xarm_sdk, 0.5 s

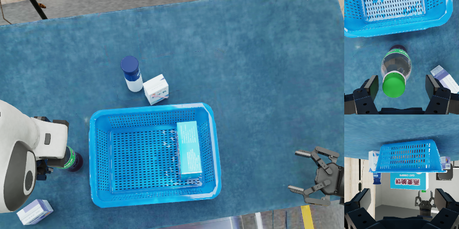R 287 -365 135, 38 89 -25, -92 39 1, 85. L 377 234 241, -1 0 -100, -99 15 1, 62. Camera 216 -38 1086, 26 -3 -97, -11 -99 0
right.set_servo_cartesian([286.7, -365.4, 135.3, 178.6, 75.7, -114.3])
right.set_gripper_position(848)
left.set_servo_cartesian([376.7, 234.0, 241.4, 179.5, -0.1, -98.4])
left.set_gripper_position(622)

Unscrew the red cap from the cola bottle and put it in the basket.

right.set_servo_cartesian([286.7, -365.4, 135.3, 178.5, 75.9, -114.4])
right.set_gripper_position(849)
left.set_servo_cartesian([387.0, 236.7, 233.3, 179.6, -0.2, -97.8])
left.set_gripper_position(204)
